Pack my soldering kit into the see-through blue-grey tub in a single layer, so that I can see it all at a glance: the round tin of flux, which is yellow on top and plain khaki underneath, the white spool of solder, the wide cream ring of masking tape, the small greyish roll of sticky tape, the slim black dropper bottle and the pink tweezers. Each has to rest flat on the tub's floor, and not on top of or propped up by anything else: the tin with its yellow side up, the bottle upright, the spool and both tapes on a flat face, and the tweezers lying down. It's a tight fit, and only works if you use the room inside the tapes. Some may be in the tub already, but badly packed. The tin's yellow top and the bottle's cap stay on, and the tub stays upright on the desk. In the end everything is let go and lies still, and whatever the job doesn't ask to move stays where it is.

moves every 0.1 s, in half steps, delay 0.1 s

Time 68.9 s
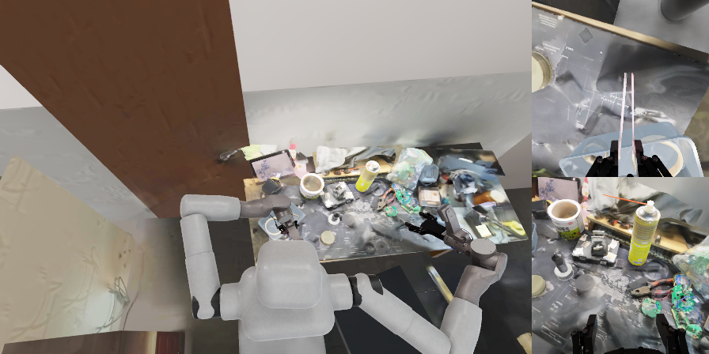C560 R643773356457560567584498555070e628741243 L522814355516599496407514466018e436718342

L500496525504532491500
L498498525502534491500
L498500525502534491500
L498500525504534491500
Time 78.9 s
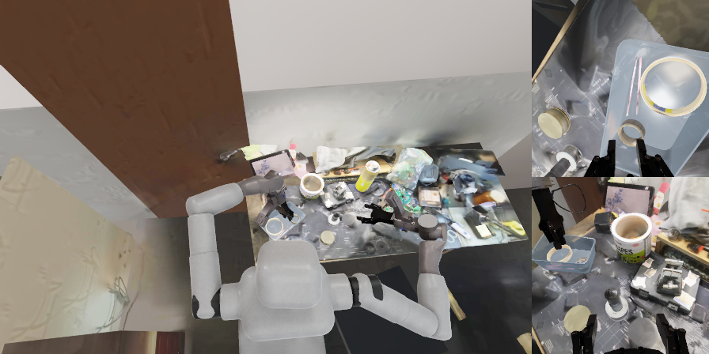C560 R595791371427553542558516580070e631760263 L520813371528593478426535558024e443718344

R380500513501468498500e504518565
R384498506503468495500e504512567
R389496501502468491500e505506569
R398496494501468489500e505500569
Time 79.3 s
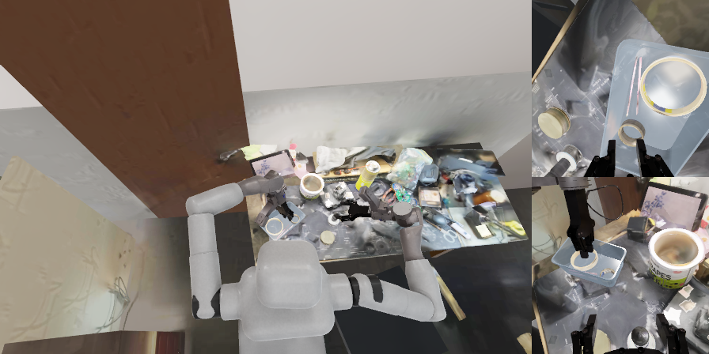C560 R572793373421555525540515590070e631763276 L520813371528593478426535558024e443718344

R407498490503468487500e505494569
R418500485504468483500e504488565
R429502480505470480500e505480563
R443504479505474480500e506474556
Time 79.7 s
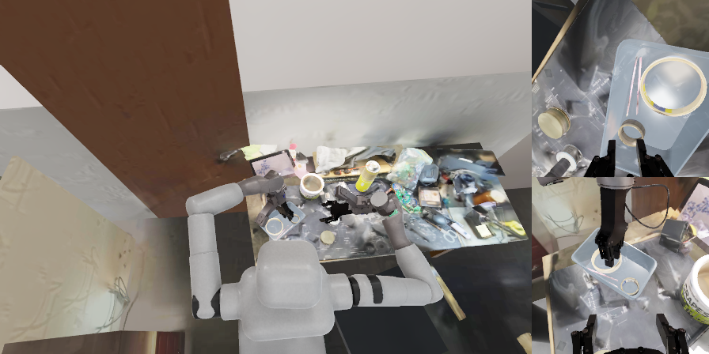C560 R554794370423564508520512597070e632762289 L520813371528593478426535558024e443718344

R457508478504476476500e505470552
R470512477504478474500e504468549
R480512478506480474500e504464542
R493514479506482474500e507462535
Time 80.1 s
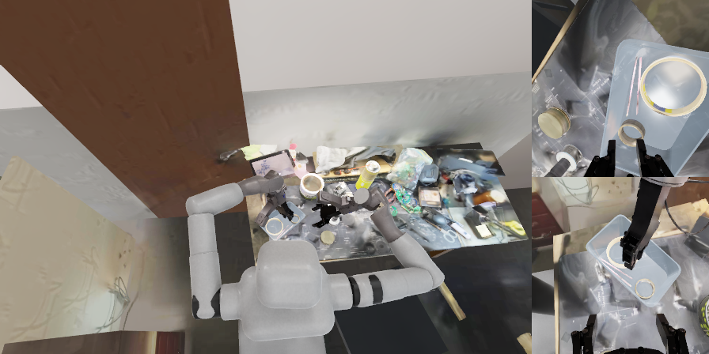C560 R546797365434576498506507600070e633756299 L520813371528593478426535558024e443718344

R503514481506484474500e506460532
R512516483506486474500e506458525
R521516485506490474500e507458519
R526516489504492476500e508460515
